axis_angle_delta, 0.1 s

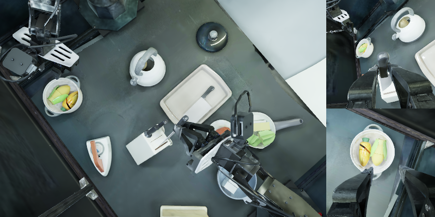R 283 -317 156, 54 11 -84, 40 -91 14, 39. L 96 28 232, 16 -90 -40, -74 16 -66, 12. Camera 148 21 766, -8 -10 -99, -78 62 0

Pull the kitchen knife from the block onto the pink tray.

right position: -1.6 -0.8 1.5; rotation: 0.91 0.12 0.39 7.8; gripper: 3.8
left position: -2.4 0.8 -0.3; rotation: 0.80 -0.55 -0.23 15.5; gripper: 0.0
